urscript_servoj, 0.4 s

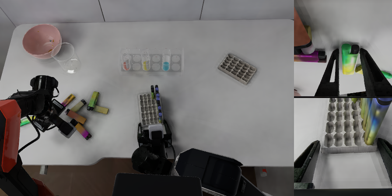R joints 69 127 -42 -51 -55 32, 277 10 14, 92 14 -36, 14 -99 -2, 77. L joints 2 108 -55 29 9 127, 294 367 13, 12 17 -98, -82 57 0, 26. Camera 8 -15 868, 40 5 -92, 3 -100 -4
servoj([1.2070, 2.2229, -0.7391, -0.8898, -0.9597, 0.5651]) # right
rq_move(47) # right
servoj([0.0420, 1.8777, -0.9634, 0.5017, 0.1571, 2.2101]) # left
rq_move(186) # left

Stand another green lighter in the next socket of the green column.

rq_move(78) # right
servoj([0.0466, 1.8837, -0.9474, 0.4796, 0.1492, 2.2068]) # left
rq_move(255) # left
